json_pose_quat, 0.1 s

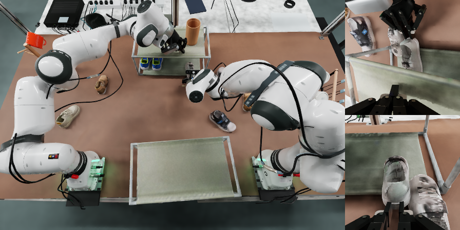R 560 -103 34, 76 -3 -65, -3 -100 1, 16. L 641 -41 204, 11 -51 -85, 6 86 -51, 0. Camera -50 18 932, 35 1 -94, -1 -100 -1
{"right": {"position": [0.560, -0.103, 0.034], "rotation": [0.010, 0.909, -0.010, 0.417], "gripper": 0.016}, "left": {"position": [0.641, -0.041, 0.204], "rotation": [0.061, 0.013, 0.963, -0.263], "gripper": 0.000}}

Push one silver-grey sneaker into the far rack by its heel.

{"right": {"position": [0.566, -0.103, 0.033], "rotation": [0.026, 0.908, -0.003, 0.417]}, "left": {"position": [0.640, -0.041, 0.194], "rotation": [0.059, 0.015, 0.964, -0.260]}}
